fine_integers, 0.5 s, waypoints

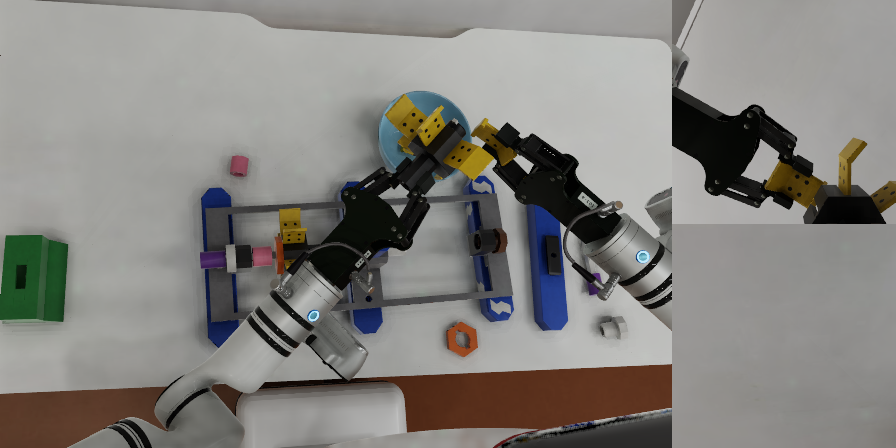R 362 -81 354, 69 73 -1, -1 -1 -100, 30. L 332 13 331, 70 -68 22, 69 54 -49, 22. Camera 153 197 892, 23 -17 -96, -5 -98 17
36205,-8108,35364,-15000,6002,-5876,2970,33208,1280,33058,1792,14189,-10824,2191

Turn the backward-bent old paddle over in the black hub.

36221,-8145,35314,-17557,-2348,-13667,2325,33202,1259,33073,1785,14182,-10822,0
